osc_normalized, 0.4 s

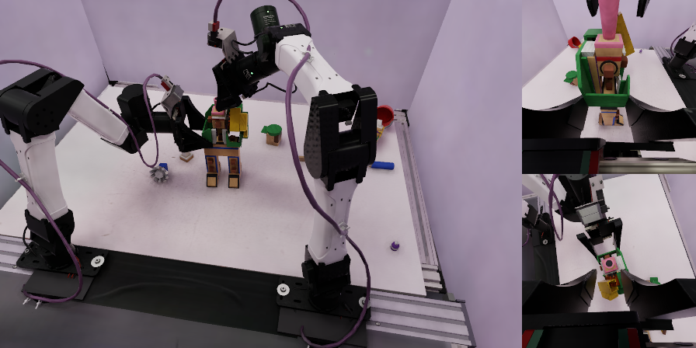R 334 -23 275, 14 82 -55, 98 -19 -3, 50. L 341 23 156, 12 -99 2, -99 -12 0, 67. Camera -346 -219 727, 70 11 -71, 15 -99 0

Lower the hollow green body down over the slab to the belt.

[0.008, 0.047, -0.030, 0.002, -0.004, -0.001, -0.07, 0.007, 0.001, 0.026, -0.010, -0.026, 0.011, -0.18]
